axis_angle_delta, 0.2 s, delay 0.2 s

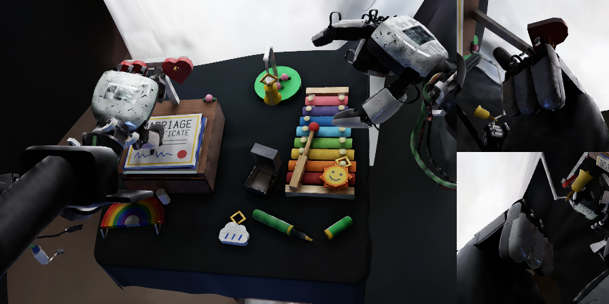R 463 -168 209, -4 93 -37, -83 -24 -51, 100, tips 7 128 76, 5 2 82, 17 73 10, 36 72 1, 51 71 -11. L 473 139 128, 42 -51 -75, 87 -1 50, 36, tips 39 -101 74, 37 -39 77, 22 -73 14, 35 -72 0, 48 -70 -14. Camera -5 -194 724, 53 26 -80, 14 -97 -22

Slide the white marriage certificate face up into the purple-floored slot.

left position: 0.0 0.2 -1.2; rotation: 0.22 -0.34 0.92 0.5; gripper: 3.2; thumb: 0.0 -0.1 0.0; index: 0.0 0.1 0.0
